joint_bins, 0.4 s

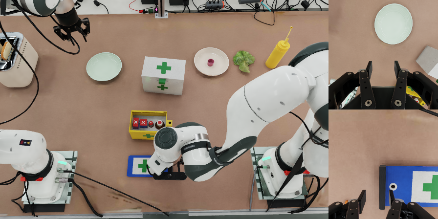R joints 69 15 21 -134 -10 142 -79, -10 -32 74, -1 -8 -100, 4 100 -8, 45. L joints -2 -11 -16 -123 -3 113 -37, 468 356 329, 0 0 -100, 33 -94 0, 49. Camera -231 7 1070, 44 -1 -90, -3 -100 0

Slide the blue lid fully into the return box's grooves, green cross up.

129 128 127 128 128 129 128 129 128 128 128 128 128 128 128 143
